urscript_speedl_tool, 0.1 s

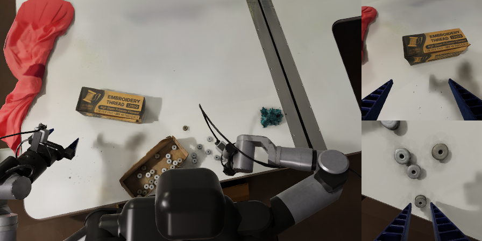R 241 1197 154, 1 100 0, 74 -1 68, 35. L -431 999 248, 27 60 75, 94 1 -35, 103. Camera 1221, 1 96 29, 100 -1 0

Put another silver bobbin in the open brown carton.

speedl(in_tool([0.000, 0.000, 0.000, 0.04, 0.01, 0.04]), a=5) # right
rq_move(236) # right
speedl(in_tool([0.000, 0.000, 0.000, 0.00, 0.00, 0.00]), a=5) # left
rq_move(0) # left
